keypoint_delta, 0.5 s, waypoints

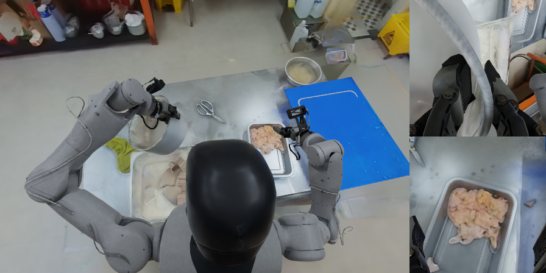R 356 871 461, -25 57 78, 95 0 31, 121. L -117 744 426, 50 84 19, 85 -52 4, 8. Camera 1120, -1 91 42, 100 1 0

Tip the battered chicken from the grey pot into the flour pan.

L479538597407544495415518506
